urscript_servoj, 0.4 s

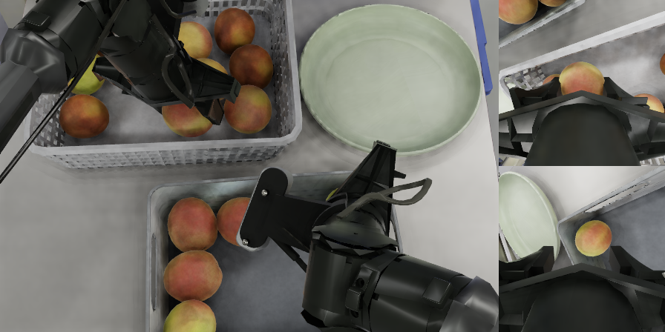R joints 55 94 -61 -42 56 13, 288 -88 93, 59 -14 -80, -72 35 -60, 63. L joints -22 121 -105 -12 68 0, 423 85 72, 12 -26 -96, 32 92 -21, 49. Camera 3 1 726, 47 2 -88, 1 -100 -2
servoj([0.9546, 1.6370, -1.0672, -0.7392, 0.9838, 0.2194]) # right
rq_move(66) # right
servoj([-0.3787, 2.1050, -1.8273, -0.2119, 1.1782, -0.0019]) # left
rq_move(107) # left

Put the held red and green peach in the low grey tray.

servoj([0.8216, 1.5262, -1.0587, -0.4965, 0.7661, -0.0918]) # right
rq_move(59) # right
servoj([-0.3529, 1.9789, -1.8236, -0.2921, 1.1703, -0.0140]) # left
rq_move(119) # left
